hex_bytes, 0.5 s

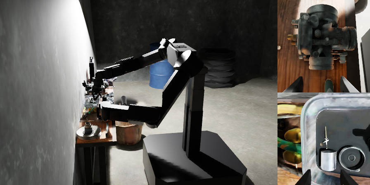R -307 727 1867, -21 96 -18, -14 16 98, 32. L -206 746 1602, -11 71 69, 99 0 16, 42. Base. Camera 796, 0 34 94, 100 0 0

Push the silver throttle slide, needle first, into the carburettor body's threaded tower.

7D28158657E67CC7FFABB80C7FF80B800800800940800800800
